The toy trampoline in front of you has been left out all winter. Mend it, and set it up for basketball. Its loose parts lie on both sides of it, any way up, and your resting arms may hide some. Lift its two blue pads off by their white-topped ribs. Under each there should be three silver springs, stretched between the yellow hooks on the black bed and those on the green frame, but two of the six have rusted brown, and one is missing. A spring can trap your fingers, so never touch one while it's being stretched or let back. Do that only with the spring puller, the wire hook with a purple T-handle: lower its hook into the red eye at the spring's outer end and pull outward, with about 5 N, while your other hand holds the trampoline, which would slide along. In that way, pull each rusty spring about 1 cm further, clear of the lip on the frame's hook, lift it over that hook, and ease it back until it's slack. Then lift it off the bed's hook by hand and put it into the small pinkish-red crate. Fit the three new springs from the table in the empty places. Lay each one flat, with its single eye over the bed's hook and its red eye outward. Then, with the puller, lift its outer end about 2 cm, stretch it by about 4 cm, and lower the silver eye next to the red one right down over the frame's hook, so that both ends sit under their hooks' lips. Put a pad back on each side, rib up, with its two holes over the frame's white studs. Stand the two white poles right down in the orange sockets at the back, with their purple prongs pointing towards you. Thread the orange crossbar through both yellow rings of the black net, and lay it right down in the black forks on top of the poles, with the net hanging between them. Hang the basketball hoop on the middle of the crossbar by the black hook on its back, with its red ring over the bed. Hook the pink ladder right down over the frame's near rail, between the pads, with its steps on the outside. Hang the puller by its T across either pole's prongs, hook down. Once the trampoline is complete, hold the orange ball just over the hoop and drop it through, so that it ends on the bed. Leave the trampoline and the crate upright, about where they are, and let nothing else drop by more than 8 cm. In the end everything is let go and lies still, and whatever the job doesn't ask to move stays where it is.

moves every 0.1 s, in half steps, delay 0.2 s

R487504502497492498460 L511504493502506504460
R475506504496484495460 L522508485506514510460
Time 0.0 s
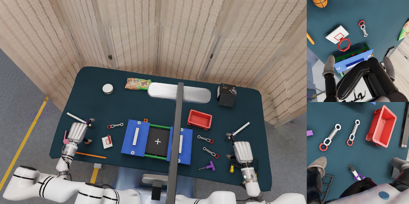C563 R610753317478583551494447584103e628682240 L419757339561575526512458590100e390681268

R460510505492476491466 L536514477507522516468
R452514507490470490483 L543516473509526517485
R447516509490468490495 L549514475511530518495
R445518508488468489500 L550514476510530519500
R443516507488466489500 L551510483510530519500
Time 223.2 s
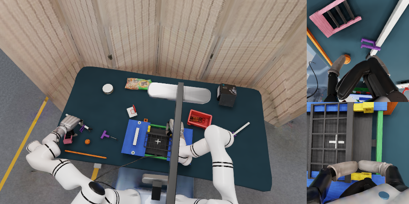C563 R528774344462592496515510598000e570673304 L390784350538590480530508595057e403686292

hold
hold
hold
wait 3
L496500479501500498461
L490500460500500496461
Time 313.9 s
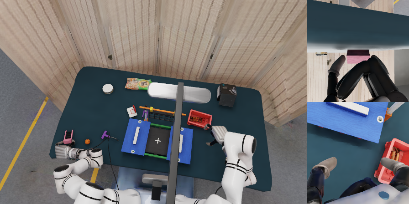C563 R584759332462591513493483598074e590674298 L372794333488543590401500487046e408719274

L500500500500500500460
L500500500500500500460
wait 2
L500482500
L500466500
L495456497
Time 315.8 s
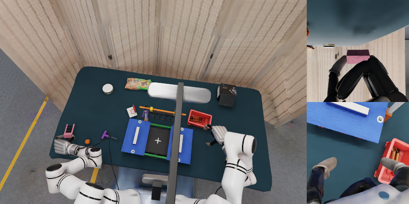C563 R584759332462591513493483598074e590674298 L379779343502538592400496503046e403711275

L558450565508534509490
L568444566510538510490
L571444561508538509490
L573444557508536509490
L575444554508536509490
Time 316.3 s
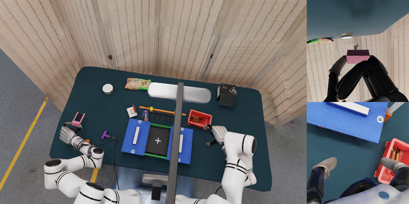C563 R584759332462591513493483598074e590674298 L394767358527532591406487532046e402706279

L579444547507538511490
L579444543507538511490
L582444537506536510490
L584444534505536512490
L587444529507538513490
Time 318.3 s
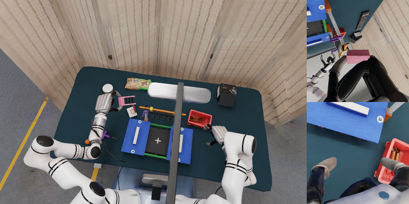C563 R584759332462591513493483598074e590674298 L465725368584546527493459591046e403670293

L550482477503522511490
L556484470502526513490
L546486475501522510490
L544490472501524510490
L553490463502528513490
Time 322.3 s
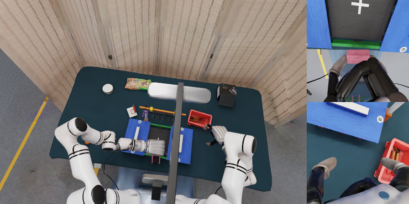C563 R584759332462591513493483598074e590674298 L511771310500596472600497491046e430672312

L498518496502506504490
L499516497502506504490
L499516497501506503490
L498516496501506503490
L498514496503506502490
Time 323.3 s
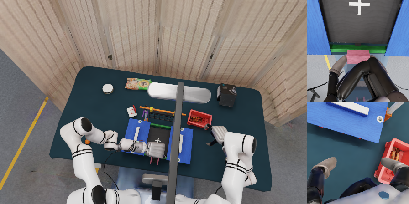C563 R584759332462591513493483598074e590674298 L510776309495597475599501484046e433675313

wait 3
L500504500
L500508500
L498512499
L498514499499502502490
L497510501
L502508501
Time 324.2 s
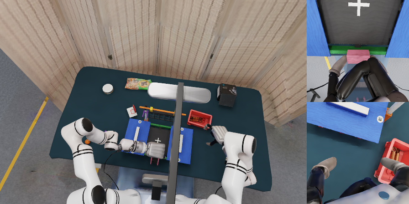C563 R584759332462591513493483598074e590674298 L510778309494596474599501484046e433676314

L500510500
L500508500
L500508500
L500508500
L498504499
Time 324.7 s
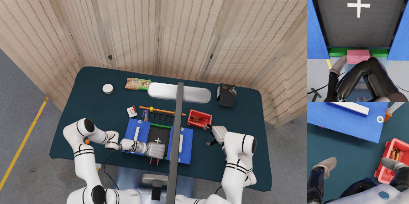C563 R584759332462591513493483598074e590674298 L510780309494596474598502483046e434678314

L497502501
hold
hold
hold
hold
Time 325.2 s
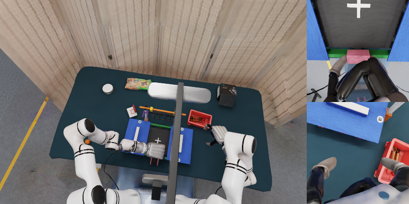C563 R584759332462591513493483598075e590674298 L510781309494596474598501483046e434678314

L500500500500500500514
L500500500500500500511
L500498500500500500523
L499496502500500500515
L500486500500500500509
L500476500
L502464501
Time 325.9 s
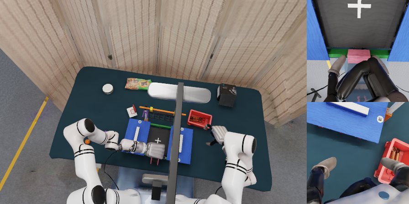C563 R584759332462591513493483598075e590674298 L510779309494596474598502483057e434676314

L502456501
L503460502
L502466501
L502458513499490497511
L502448524498482495511
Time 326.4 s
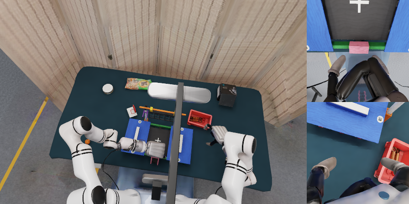C563 R584759332462591513493483598075e590674298 L510771309494596474598502483057e432669312

L498430540499472490507
L495416550497466489500
L491412557494464490500
L489414560494464490500
L482420564497464489500
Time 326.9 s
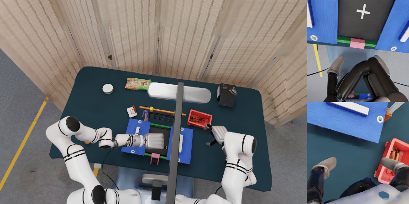C563 R584759332462591513493483598075e590674298 L509754318508595471600494507064e425659307

L480426564497464489500
L473436568494462490500
L471442568493462492500
L470454566493466492500
L470464561495470493500
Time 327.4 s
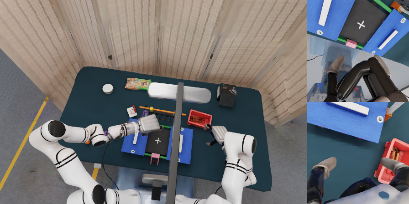C563 R584759332462591513493483598075e590674298 L503737335526592472591487540064e420648299

L475478548498476496500
L475482548496476495500
L471484555494472494500
L474488545498478496500
L474496543496476495500
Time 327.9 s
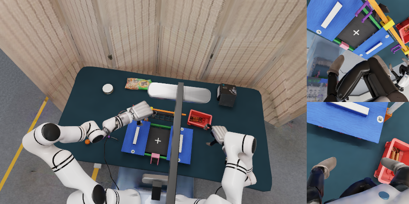C563 R584759332462591513493483598075e590674298 L496731349537589475577485562064e419644296

L469500556494468494500
L476500542495476497500e517494507
L481506538495478497500
L474512550496470495500
L482510536496478495500
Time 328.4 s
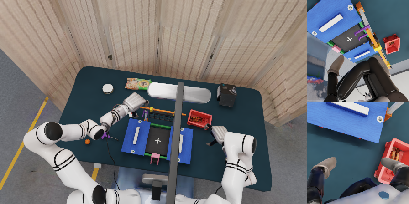C563 R584759332462591513493483598075e590674298 L488731362546587482559486580064e422643298

L485516531495478497500
L477524545493470496500
L472536549491462495500
L477542545493464496500
L484548537493464496500
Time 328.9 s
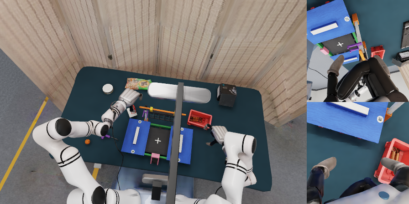C563 R584759332462591513493483598075e590674298 L482736372552585490537488592064e428646303

L484552537493464496500
L488558533493464496500
L489560531495462497500
L493566524493462496500
L494568522492464498500
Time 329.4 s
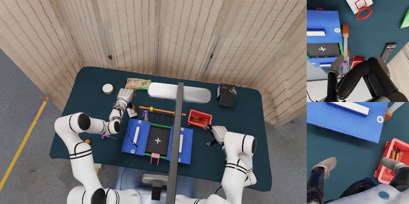C563 R584759332462591513493483598075e590674298 L477750381556583504504493600064e441655311

L496570519494464499500
L499566518495466497500
L502546508495480497500
L504536505497486498500
L503534506498486499500
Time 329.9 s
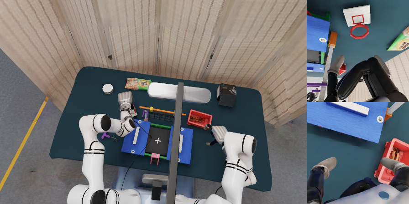C563 R584759332462591513493483598075e590674298 L475765386555582515476498597064e454668315

L503536502498488499500
L503528502498490499500
L502520501498492499500
L503516499
L502514501
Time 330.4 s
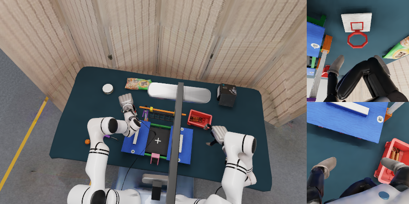C563 R584759332462591513493483598075e590674298 L475773388554582520466499594064e458676316

L500516500
L501516498498498499500
L501516498
L503514499
L504510498
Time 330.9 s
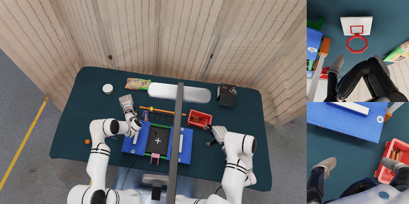C563 R584759332462591513493483598075e590674298 L475776388554582521464500593064e459679316

L503504499
L501502498
hold
hold
hold
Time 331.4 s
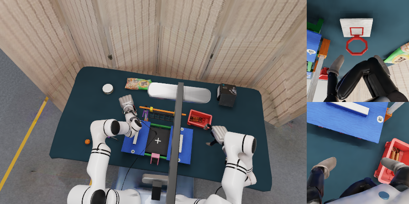C563 R584759332462591513493483598075e590674298 L475777388554582520464500593064e459681316

L503510499500498500500
L503518499
L503528499
L502532501
L503530499
L501526498
L500518500
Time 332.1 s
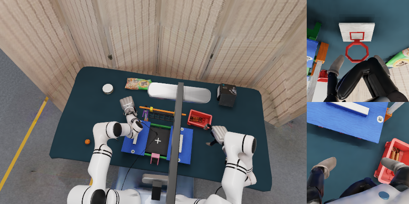C563 R584759332462591513493483598075e590674298 L476783388554582521463500593064e461686315

L500512500
L500504500500500500491
L499502502500500500491
L499500502
hold
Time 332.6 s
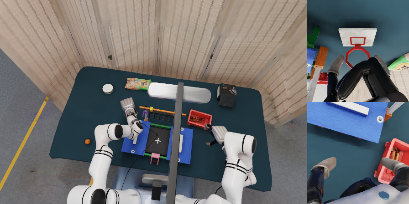C563 R584759332462591514493483598075e590674298 L476786388554582521463500593063e461689314

hold
hold
L498500499500500500460
L500500500500500500460
L500500500500500500460
L500500500500500500460
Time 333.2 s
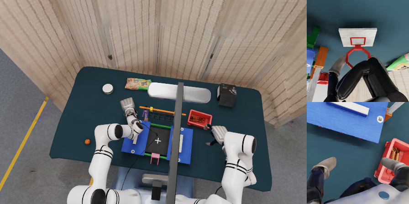C563 R584759332462591514493483598075e590674298 L476786388554582521464500593051e461689314

L500500500500500500460
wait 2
L500482500
L500464500
L500452504
L500450504
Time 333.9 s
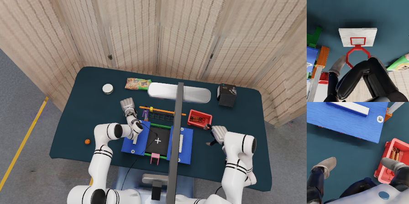C563 R584759332462591514493483598075e590674298 L476782388554582520464501593051e461686315

L501470503
L502486505
hold
hold
hold
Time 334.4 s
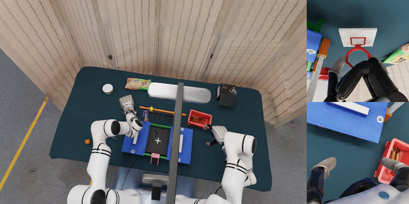C563 R584759332462591514493483598075e590674298 L475777388553582521464500593051e459679316

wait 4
L503484499499510502490
L504470498499518502490
L504450498501528503490
L503442495500534504490
L501436494502536504490
L501436494503536502490
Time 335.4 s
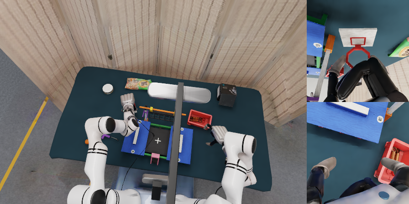C563 R584759332462591514493483598075e590674298 L478768387555583510482500598051e453671315

L500438488504538505490
L500438488505538503490
L502440485508536502490
L499442481510536503490
L499446477511536501490
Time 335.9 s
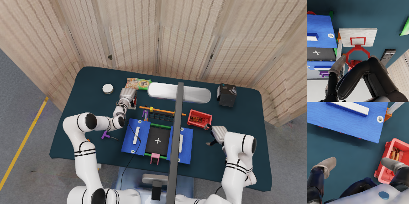C563 R584759332462591514493483598075e590674298 L479752385554584496516495599051e438658311

L496446475512534502490
L493450471514534503490
L494452469514534503490
L492456466517532503490
L491458463520532505490
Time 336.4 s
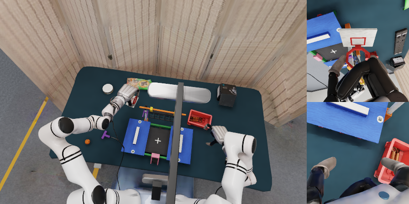C563 R584759332462591514493483598075e590674298 L480737377550586489548483586051e421653302

L490464460522530506490
L490466460523530504490
L493470455525528505490
L492474454527528506490
L496478450528526504490
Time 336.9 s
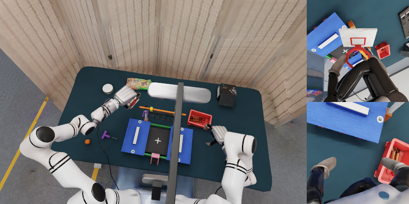C563 R584759332462591514493483598075e590674298 L479727367544590494570470565051e410652294

L494486450528524507490
L501490450527522506490
L502492453528520507490
L506498453528518507490
L509504455528518507490
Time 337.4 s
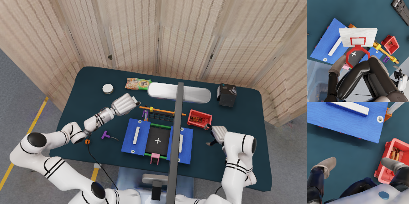C563 R584759332462591514493483598075e590674298 L479723357538592509583461541051e405653289

L519510458527516509490
L523512460529514510490
L530514464529514510490
L533518470529514510490
L540522474528512511490
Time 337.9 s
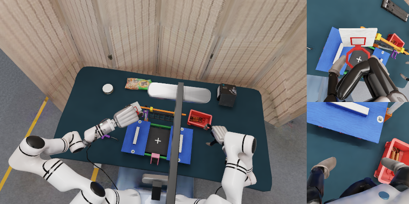C563 R584759332462591514493483598075e590674298 L483725348531590532591462517051e402659289

L545524477527512513490
L549526482527512513490e512544527
L554524487527512513490
L559528490526510515490
L561530493528510516490
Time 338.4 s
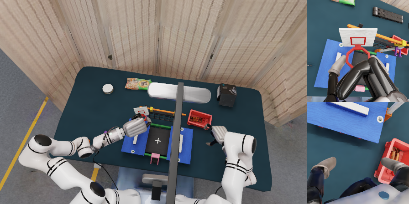C563 R584759332462591514493483598075e590674298 L494730344524581554596473498051e404670294

L566528496526510515490
L567528499526510515490
L543518497514506508490
L536516497512506507490
L539516504517506510490
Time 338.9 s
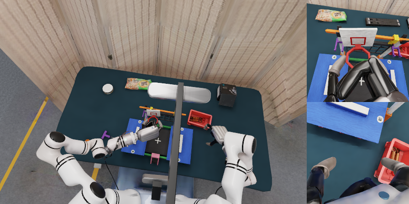C563 R584759332462591514493483598075e590674298 L508736344518568572598490485051e410682300

L541518500515506511490
L531512506510504506490
L522510510505504503490
L517508510505504503490
L517506507505502503490
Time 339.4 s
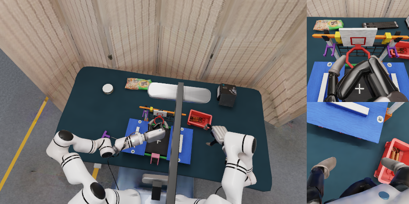C563 R584759332462591514493483598075e590674298 L515739346516561578598498481051e414687303

L512504502
L507504504
L504504509
L506502510502502501490
L507502508
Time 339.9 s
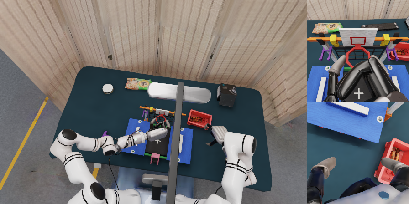C563 R584759332462591514493483598075e590674298 L517741349515559579598500481051e417688305

L504502505
hold
L502500497
L500502496
L500502496
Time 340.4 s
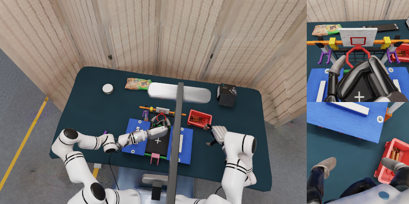C563 R584759332462591514493483598076e590674298 L517741350516558580598501480051e418688306

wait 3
L502502501499500497490
L502502505498502496490
L501504510
L500502512503502499490
L501504507
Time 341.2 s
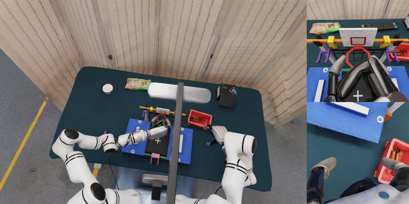C563 R584759332462591514493483598076e590674298 L518741351518560578598499479051e418688306

L501506503
L502510501
L500512500
L500514500
L500514500
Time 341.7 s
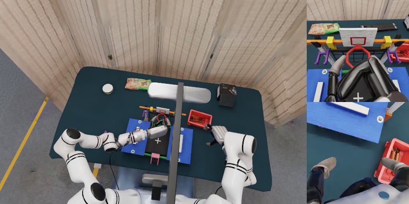C563 R584759332462591514493483598076e590674298 L518744352519559579598498478051e419690306

L499510502
L497510501
L497512501
L500510500
L500508500
